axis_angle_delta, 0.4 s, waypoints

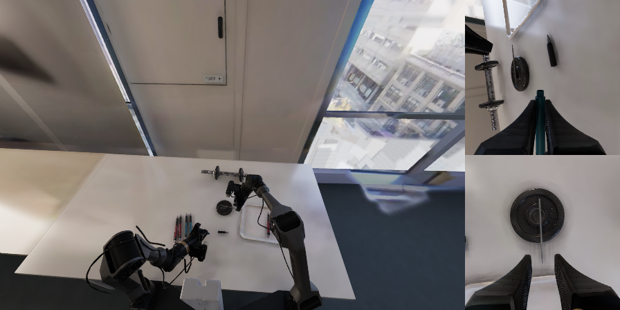R 410 -39 83, 4 33 -94, 99 -16 -1, 26. L 239 106 69, 70 -44 -56, -54 19 -82, 9. Camera -100 -42 952, 71 4 -71, 6 -100 1

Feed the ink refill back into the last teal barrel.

right position: -0.1 0.3 -1.4; rotation: -0.26 0.52 0.81 1.8; gripper: 2.6
left position: -0.4 -1.0 0.1; rotation: -0.64 -0.74 -0.22 1.2; gripper: 0.0
